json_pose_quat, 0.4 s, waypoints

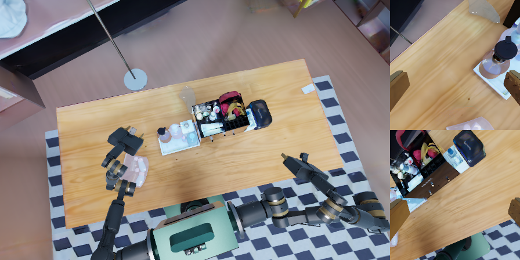R 182 -501 489, 58 -1 -82, -52 -77 -36, 72. L 557 147 331, 53 -38 -76, -72 -67 -16, 72. Camera 227 -75 1475, 21 -7 -98, -31 -95 0
{"right": {"position": [0.182, -0.501, 0.489], "rotation": [0.098, -0.898, 0.321, -0.286], "gripper": 0.072}, "left": {"position": [0.557, 0.147, 0.331], "rotation": [0.065, 0.849, -0.399, 0.342], "gripper": 0.072}}

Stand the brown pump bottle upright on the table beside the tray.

{"left": {"position": [0.544, 0.051, 0.237], "rotation": [0.151, 0.823, -0.484, 0.255], "gripper": 0.071}}
